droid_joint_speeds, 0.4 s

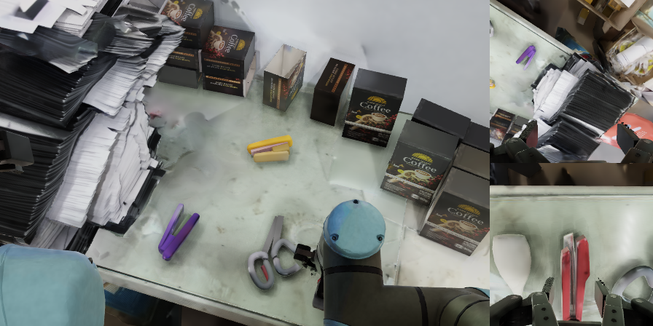R joints 72 -99 158 -164 -92 18, 321 -187 26, 23 -11 -97, 58 82 5, 49. L joints 72 -128 111 -104 -83 -16, 373 262 441, 51 -3 -86, 1 100 -3, 88. Camera -22 74 893, 58 -17 -80, -28 -96 0

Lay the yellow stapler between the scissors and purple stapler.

[0.03, -0.49, -0.16, 0.65, -0.01, 0.03, 0.27, 0.00, 0.00, 0.00, 0.00, 0.00, 0.00, 0.00]
